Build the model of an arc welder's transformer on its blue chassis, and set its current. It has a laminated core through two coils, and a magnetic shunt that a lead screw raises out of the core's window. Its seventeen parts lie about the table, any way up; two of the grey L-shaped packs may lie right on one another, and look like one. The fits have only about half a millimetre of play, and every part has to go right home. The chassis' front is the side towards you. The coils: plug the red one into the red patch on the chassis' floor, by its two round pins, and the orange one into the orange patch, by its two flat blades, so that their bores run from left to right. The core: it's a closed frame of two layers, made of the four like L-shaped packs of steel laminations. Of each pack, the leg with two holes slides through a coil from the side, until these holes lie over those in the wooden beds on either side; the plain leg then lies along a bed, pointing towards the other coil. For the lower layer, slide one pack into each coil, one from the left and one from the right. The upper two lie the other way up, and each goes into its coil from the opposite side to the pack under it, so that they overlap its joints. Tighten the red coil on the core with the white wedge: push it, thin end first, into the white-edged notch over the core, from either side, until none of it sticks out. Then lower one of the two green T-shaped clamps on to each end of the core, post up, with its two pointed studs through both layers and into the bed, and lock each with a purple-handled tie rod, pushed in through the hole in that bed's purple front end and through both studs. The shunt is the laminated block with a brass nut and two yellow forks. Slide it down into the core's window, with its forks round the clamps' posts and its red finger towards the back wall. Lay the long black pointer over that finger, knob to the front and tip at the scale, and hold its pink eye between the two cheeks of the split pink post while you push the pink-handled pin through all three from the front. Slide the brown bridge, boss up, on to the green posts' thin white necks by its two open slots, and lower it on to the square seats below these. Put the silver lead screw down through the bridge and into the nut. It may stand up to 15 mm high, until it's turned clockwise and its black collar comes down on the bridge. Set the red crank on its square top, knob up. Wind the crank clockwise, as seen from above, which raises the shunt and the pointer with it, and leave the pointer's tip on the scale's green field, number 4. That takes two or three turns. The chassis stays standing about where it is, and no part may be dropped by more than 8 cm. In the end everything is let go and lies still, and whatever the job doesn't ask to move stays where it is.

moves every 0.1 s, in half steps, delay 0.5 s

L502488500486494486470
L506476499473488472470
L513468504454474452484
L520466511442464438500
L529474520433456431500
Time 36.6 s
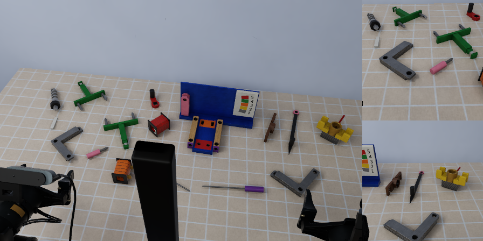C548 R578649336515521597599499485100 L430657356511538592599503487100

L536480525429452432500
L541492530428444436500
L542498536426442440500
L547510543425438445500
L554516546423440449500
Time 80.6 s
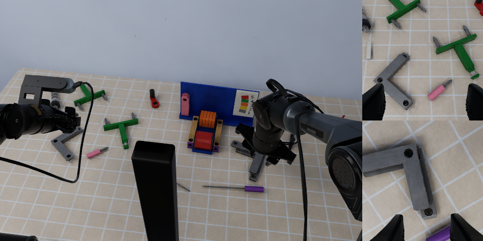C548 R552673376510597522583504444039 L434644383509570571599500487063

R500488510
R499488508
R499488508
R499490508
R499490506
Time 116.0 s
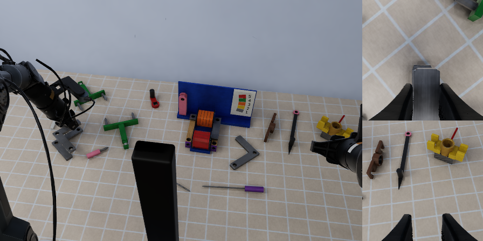C548 R585642361516569570597500477026 L427681412524594522570499429020

L647490510508448501490
L647498506512450498490
L628512503514458496490
L612520503517464491490
L574526505515476492490
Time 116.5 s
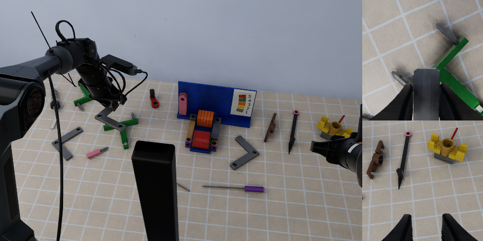C548 R585642361516569570597500477026 L457672418513597522587499451020

L544528510513484494490
L526522512512492496490
L522518511508496497490
L516502510508498497490
L512490510508498497490
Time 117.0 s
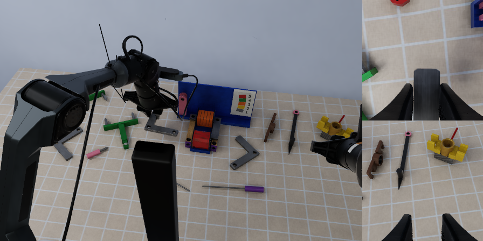C548 R585642361516569570597500477026 L485679416505596527597501477020

L510484511508498499490
L505484509508498499490
L505484509506500499490
L505484509506500499490
L505486509
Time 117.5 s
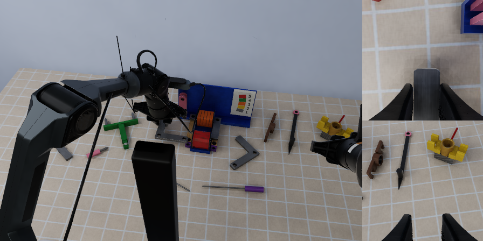C548 R585642361516569570597500477026 L489686416505595530598500482020

L505486507
L503488508
L503490506
L503490504
L500492502
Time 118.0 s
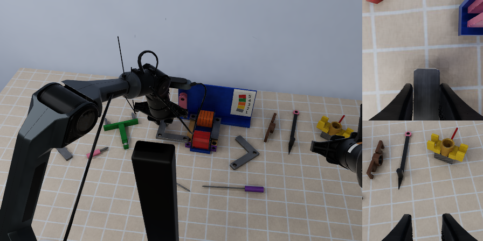C548 R585642361516569570597500477026 L489686416505595531598501482020

L500494502
L500496500
L500496500
hold
hold
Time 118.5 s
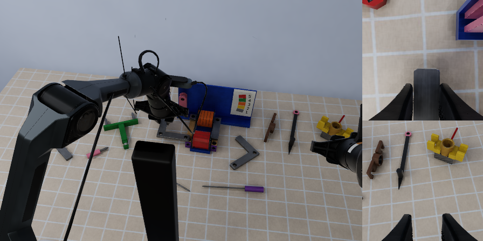C548 R585642361516569570597500477026 L490685417505595532598501482020

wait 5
L502502498502500500490
L504504497506500497490
L506506497508500497490
L510506497508500497490
L516506498
L520504497
L514504498
L508504499
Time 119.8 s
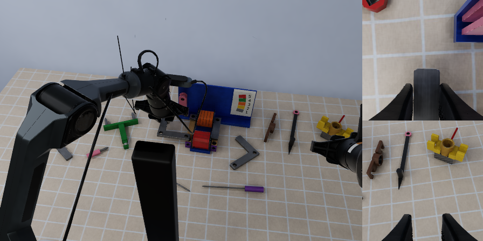C548 R585642361516569570597500477026 L490684417506594534598500482020

L504506501
L502506502
L502506502
L502506500
L502506500
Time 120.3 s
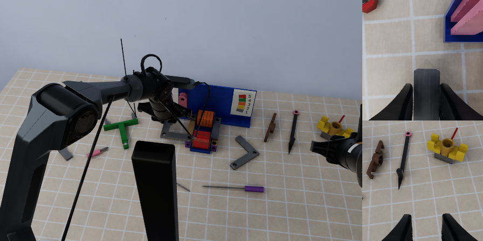C548 R585642361516569570597500477026 L492685417508593537598499482020

L502506500
L502506500
hold
hold
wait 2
L506500499
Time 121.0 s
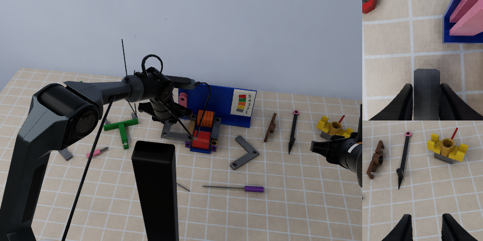C548 R585642361516569570597500477026 L493685417507593537598499482020

L512500496
L515500494
L511500494
L511500494
L511500494
L513500494
L509500495
L507500495
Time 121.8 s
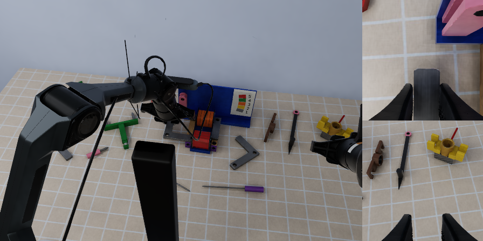C548 R585642361516569570597500477026 L495685417508592537598499482020

L507500495
L509500495
L507500495
L501500496
L497500496
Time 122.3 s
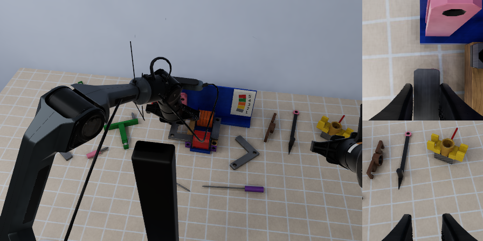C548 R585642361516569570597500477026 L498685416508592538598499482020

L490502500
L484502500
L478500503
L480502501
L484502500
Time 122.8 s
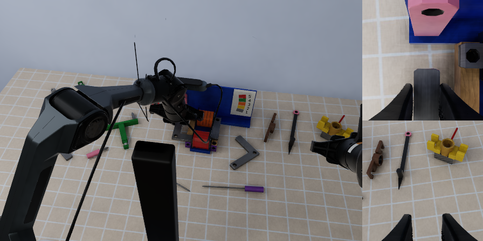C548 R585642361516569570597500477026 L500685416508592538598499482020

L488502500
L494500499
L500500498
L503500495
L504500497
L508500497
L512500496
L514500496
L510500497
L510500497
L510500497
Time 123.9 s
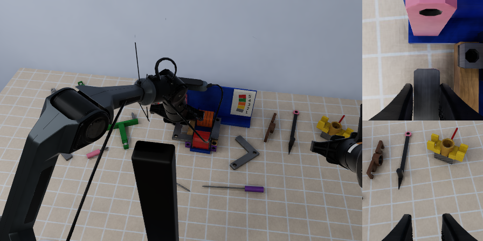C548 R585642361516569570597500477026 L501685416508592537598499482020

L512500496
L510500497
L510500497
L512500496
L514500496
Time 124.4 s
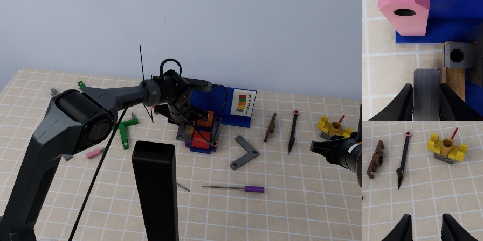C548 R585642361516569570597500477026 L504685415508592537598499482020

L510500497
L510500497
L512500496
L514500498
L510500498
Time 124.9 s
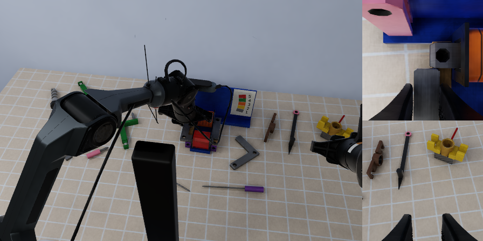C548 R585642361516569570597500477026 L507685415508592537598499482020

L508500499
L508500499
L508498499
L508498499
L508498499
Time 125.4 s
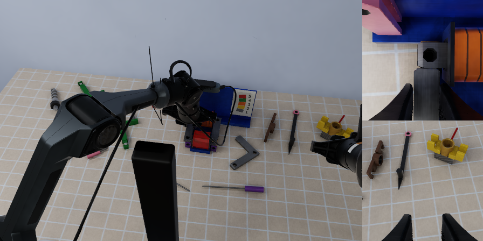C548 R585642361516569570597500477026 L509685414506593537598500482020

L508500499
L506500499
L506498499
L506500499
L506498499
L506500499
L500500500
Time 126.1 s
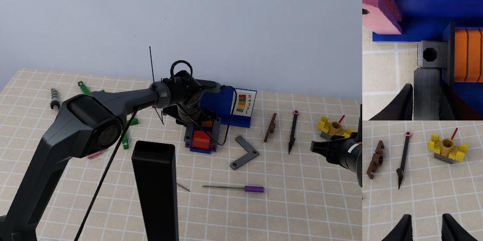C548 R585642361516569570597500477026 L509685414506593537599500483020

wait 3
L504498497
L508498497
L508498497
L508498497
L508498497
L508498497
L508498497
L508498497
L508498497
L508498497
L504500499500500500514
L500500500500500500506
L500500502
L488504502
L482486501
L480468501
L460474490
L438482481
